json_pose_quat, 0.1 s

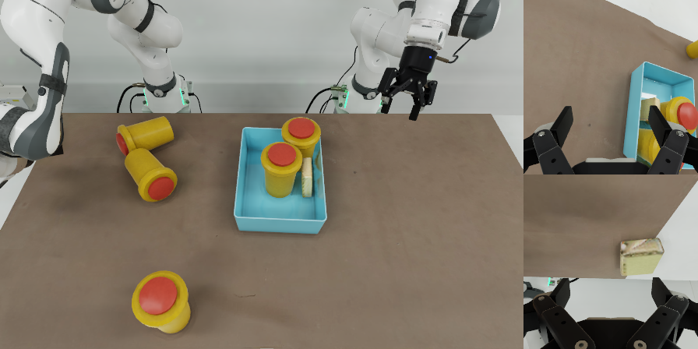R 436 -649 105, -70 -13 -70, 15 -99 3, 88. L 466 323 278, 61 -22 -76, 11 -93 36, 88. Camera 1077 -23 868, -59 1 -81, 0 100 1
{"right": {"position": [0.436, -0.649, 0.105], "rotation": [0.042, 0.920, 0.066, -0.385], "gripper": 0.088}, "left": {"position": [0.466, 0.323, 0.278], "rotation": [0.156, 0.932, 0.109, 0.307], "gripper": 0.088}}

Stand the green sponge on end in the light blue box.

{"right": {"position": [0.408, -0.692, 0.068], "rotation": [0.045, 0.889, 0.086, -0.447]}, "left": {"position": [0.479, 0.378, 0.265], "rotation": [0.243, 0.945, 0.106, 0.193]}}
